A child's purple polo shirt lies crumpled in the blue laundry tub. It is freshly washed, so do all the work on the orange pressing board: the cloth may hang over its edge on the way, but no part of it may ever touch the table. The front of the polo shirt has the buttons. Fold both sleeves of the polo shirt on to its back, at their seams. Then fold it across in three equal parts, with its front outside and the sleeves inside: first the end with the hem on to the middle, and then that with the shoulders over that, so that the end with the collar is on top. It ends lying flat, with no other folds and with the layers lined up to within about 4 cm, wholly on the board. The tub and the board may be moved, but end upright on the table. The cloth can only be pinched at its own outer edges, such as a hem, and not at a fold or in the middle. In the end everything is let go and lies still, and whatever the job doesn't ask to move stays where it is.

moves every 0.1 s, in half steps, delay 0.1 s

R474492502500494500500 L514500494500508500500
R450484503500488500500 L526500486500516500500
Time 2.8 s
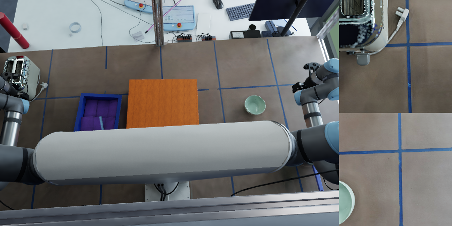C569 R691857418492600502600508504088 L278854401499600501600501502088

R400470506500476498495 L552500473500530500492
R360458510500466498495 L575500461500544500492
R328448513502458496492 L591500454500552500486
R308442515502452496490 L601500448500560500486
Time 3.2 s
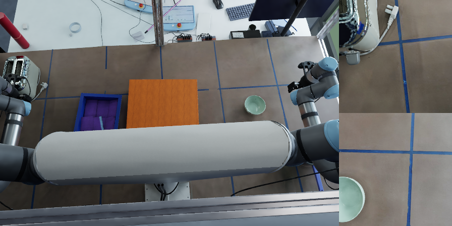C569 R681854419492600501599508512086 L283855398499600501600501492085

R298438514502450496492 L607500446500562500486
R292436514502450496494 L609500444498564500488
R290436514502450496492 L609498444498564500487
R290436512502450496495 L611498444498564500489
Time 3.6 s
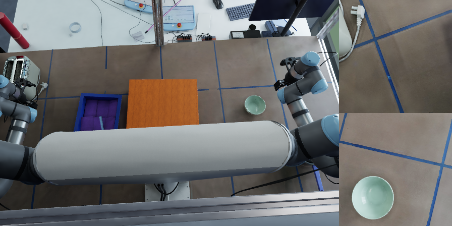C569 R658847421494600500595506532078 L296855392499600501594501467072

R290436512502448496492 L611498444500564500488
R290436512502448496493 L611498442500564500489
R290436512502448496492 L611498442500564500487
R290436512502448496493 L611498442500566500489
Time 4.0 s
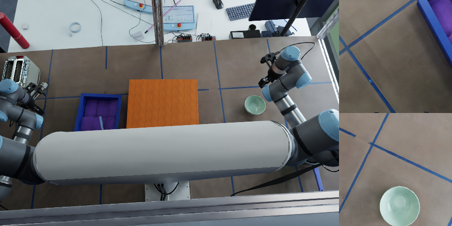C569 R633839422495600500586504551072 L309855385499600501582501443061

R290436512502448496492 L611498444500566500487
R290436512502448496494 L611500444500566500489
R290436512502450496492 L611500444500564500487
R290436512502450496494 L611500442498564500489
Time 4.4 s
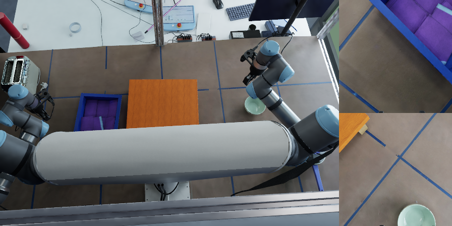C569 R608832424497600500573502568066 L322855379499600501564501423050

R290434512502450496492 L611498442498564500487
R290434512502448496493 L611498442498564498489
R316442511500454496494 L597498450500558498490
R340450509500460496495 L583498455500550498492
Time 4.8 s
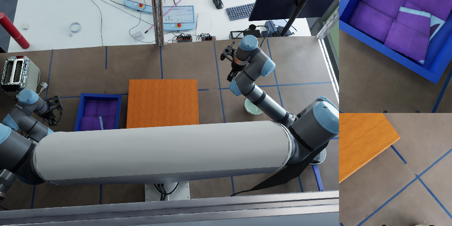C569 R583824426498600500557501582059 L335855372500600500542500409038

R388466506500472498500 L559498469500534500500
R430478503500484498500 L536498481500522500500
R462488501500492498500 L520498490500512500500
R482494502 L510500494500506500500
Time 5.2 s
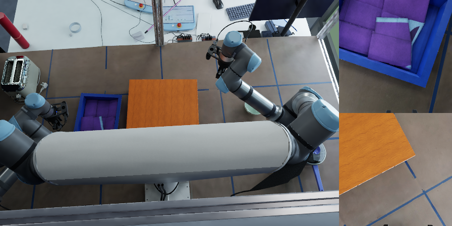C569 R567819427500600500546500589056 L343855368500600500526500404032

R490498500 L506500498
R496500500
R498500500
hold
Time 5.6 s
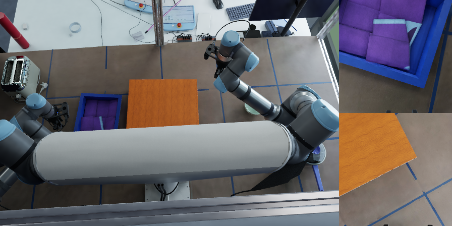C569 R566819427500600500545500589056 L344855367500600500525500403032

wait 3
L508516496
L516534492
L534568487
L546596481500496500500
L558618475
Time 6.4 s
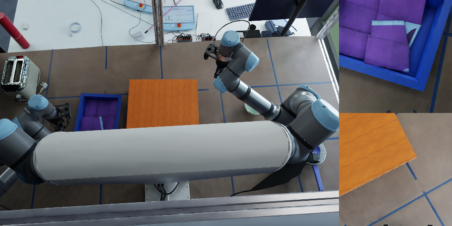C569 R566819427500600500545500589056 L346858367500600500524500403032

L567632471
L562620473500496500500
L556606477
L540574485
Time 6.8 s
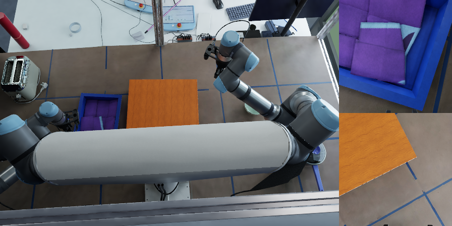C569 R566819427500600500545500589056 L353872364500600500526500403032

L526548490
L514528494
L508514498
L504506500
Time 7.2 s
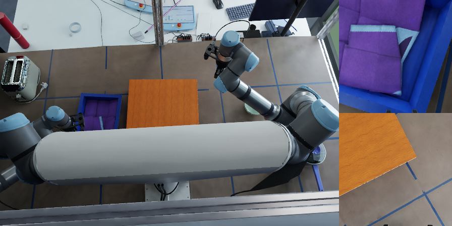C569 R566819427500600500545500589056 L357880362500600500526500403032

hold
L498496502
L498496502
L496496502
L496496502
L498496500
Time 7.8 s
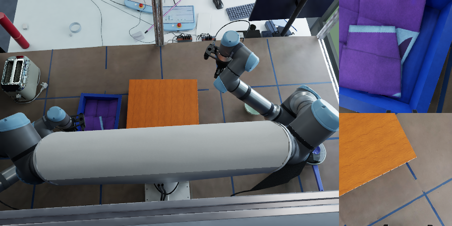C569 R566819427500600500545500589056 L358881362500600500526500404032

hold
hold
hold
hold
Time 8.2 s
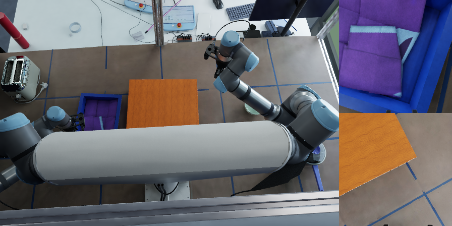C569 R566819427500600500545500589056 L358880362500600500526500404032

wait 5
L510524504498498498500
L520548508
L538590515494498494500
L554624519494498492500
L548624515494498494500
L538612511496498496500
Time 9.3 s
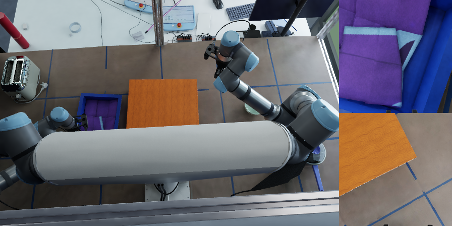C569 R566819427500600500545500589056 L361889363502600498527498404032

L524588506
L514566504
L508544502
L506526502
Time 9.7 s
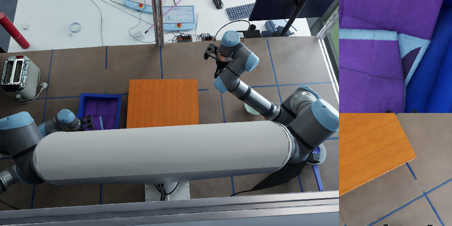C569 R566819427500600500545500589056 L364901364503600497528496404032

L504514502500500500468
L504506502500500500468
L504504502500500500468
hold
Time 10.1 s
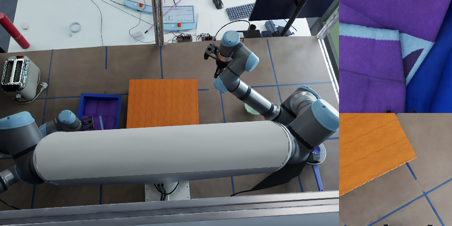C569 R566819427500600500545500589056 L364903364503600497528496404026

L502500502500500498479
L502500502500500498489
L500500500500500500489
L500498500500500500489
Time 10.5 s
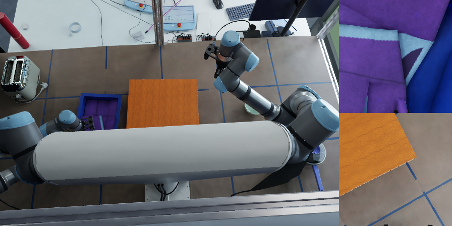C569 R566819427500600500545500589056 L365903364503600497528496404012

hold
hold
hold
hold
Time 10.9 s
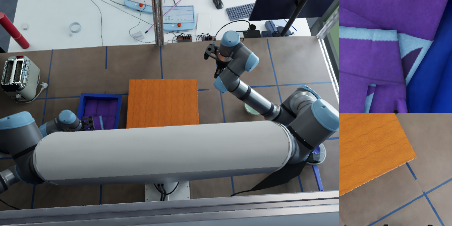C569 R566819427500600500545500589056 L365903364503600497528496404012

hold
hold
hold
hold
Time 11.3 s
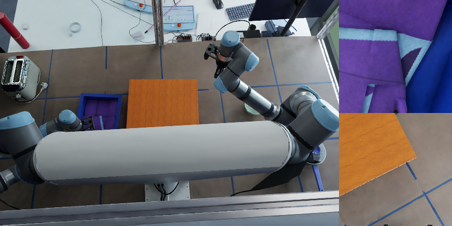C569 R566819427500600500545500589056 L365903364503600497528496404012

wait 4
R494494502500498504500 L506476508
R490488504502496506500 L512452516500498500490
R482476508502492510500 L521404532502494502490
R474466512504490514500 L529362547502492502490
R468458513504488516500 L537330557502490502490
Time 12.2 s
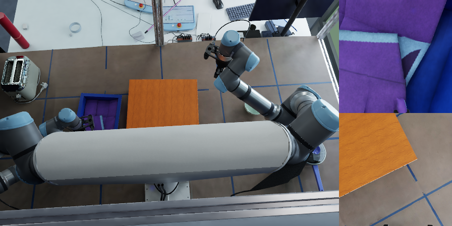C569 R565818427498600500544501590056 L366898366503600497529497404012

R464454513504488518500 L543310563502488502490
R464452515504488518500 L545300565504488502490
R462450515504488520500 L545294565504488504490
R462450515504486520500 L543292565504486504490
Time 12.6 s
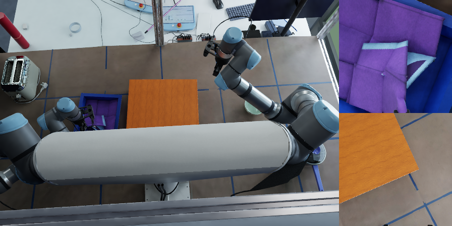C569 R561813429491600501539502592056 L370877373501600498533498406012

R462448515504486520500 L543290563504484502490
R462448515504486520500 L539288559508470500490
R462448515504486520500 L535286557512458498490
R462448515504488520500 L531284553516448496490
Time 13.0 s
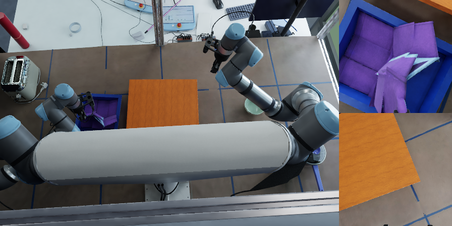C569 R556807431483599502534504594056 L375852381500600500540500409012

R462448515504488520500 L529284551516442496490
R462448513506488520500 L527284548518438496490
R462448513506486520500 L527284548518436496490
R462450513506486520500 L525282546518434494490
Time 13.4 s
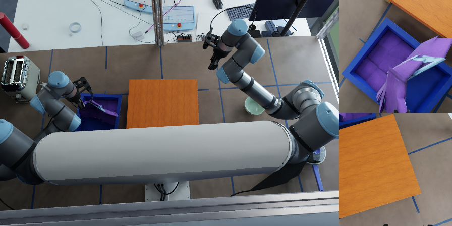C569 R551801432475597503529505596056 L379826387500600507560505420012

R462450515504486520500 L523282546518434494490
R462448515504486520500 L521282544520424490490
R462448515504486518500 L521282544522416484490
R462448515504486518500 L519280542522408480490
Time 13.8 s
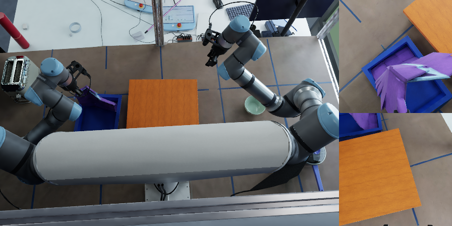C569 R547795434467594503523505597056 L381801394499599514580509441012

R462448515504486518500 L519280542524402478490
R462448515504486520500 L521282542524400476490
R462448513504486520500 L523286544524398476490
R462448513504488520500 L547310551518402476490
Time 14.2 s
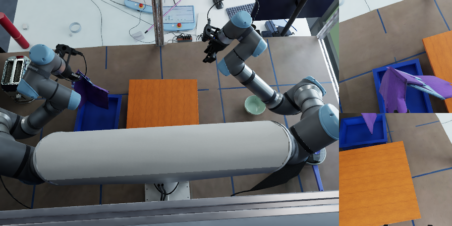C569 R542789436460591502516505599056 L383775399500597524597506478012

R464448513504488520500 L569332557512408478490
R464448513504488520500 L609368568504416478490
R464448513504486520500 L639396576496424480490
R462448513506486520500 L665420583492428480490
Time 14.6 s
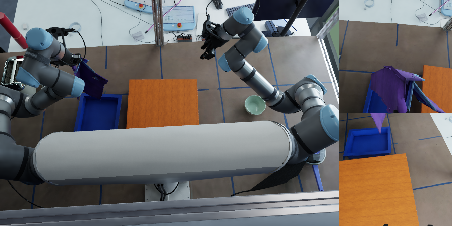C569 R538783437452588501511505599056 L391755406498596529599497517012

R462448513506486520500 L683436587488432480490
R462448515506486520500 L692450589484434482490
R464448515504486520500 L696460591480436484490
R464448513504488520500 L698470591476440488490
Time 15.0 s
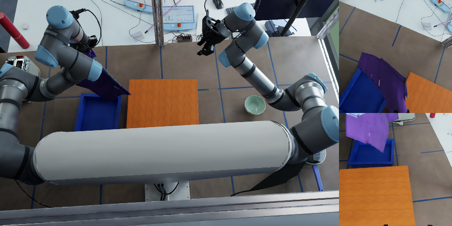C569 R533778439445583500505503600056 L411746417498597524589490545012

R464448513504488520500 L700478594472444490490
R464448513504488518500 L702486594470446491490
R464448513504486518500 L704490592468446491490
R468454511504488516500 L681492581470454493490
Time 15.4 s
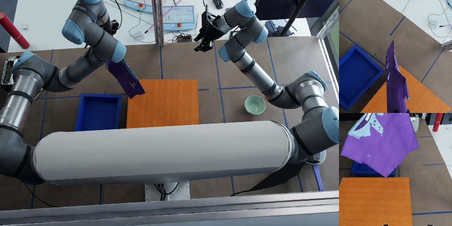C569 R528772441438579498499502600056 L434744428498599513575493566012

R472460510504490514500 L657494569474460494490
R482470506502492510500 L609494546482472496490
R490480504502496506500 L572496527488484498490
R494488502 L542496513494492498490
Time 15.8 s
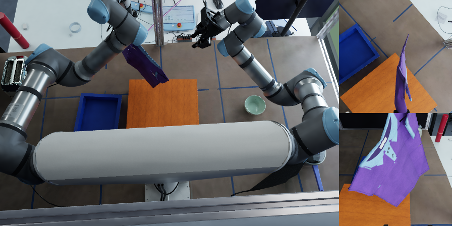C569 R525767442434575497495500600056 L453743437499600502562499578012

R498494502 L524498506
R500496502 L514498502
L510498500
L506498498
